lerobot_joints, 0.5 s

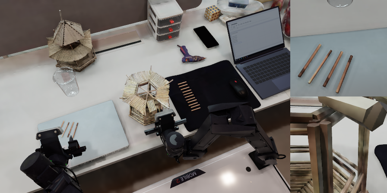R joints 65 127 45 78 72 1, 309 -7 62, 99 -10 -6, -10 -99 6, 8. L joints 33 54 28 -9 35 21, 292 369 139, 85 -12 -52, -12 -99 2, 62. Camera -69 208 872, 49 -20 -85, -37 -93 0
{"right_j1.pos": 65.1, "right_j2.pos": 127.1, "right_j3.pos": 44.5, "right_j4.pos": 77.8, "right_j5.pos": 71.7, "right_j6.pos": 0.7, "right_grip.pos": 9, "left_j1.pos": 33.1, "left_j2.pos": 54.3, "left_j3.pos": 27.7, "left_j4.pos": -9.4, "left_j5.pos": 35.3, "left_j6.pos": 20.5, "left_grip.pos": 70}

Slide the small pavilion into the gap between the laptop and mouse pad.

{"right_j1.pos": 65.5, "right_j2.pos": 126.0, "right_j3.pos": 44.3, "right_j4.pos": 75.8, "right_j5.pos": 72.4, "right_j6.pos": 2.0, "right_grip.pos": 0, "left_j1.pos": 33.1, "left_j2.pos": 54.3, "left_j3.pos": 27.7, "left_j4.pos": -9.4, "left_j5.pos": 35.3, "left_j6.pos": 20.5, "left_grip.pos": 71}
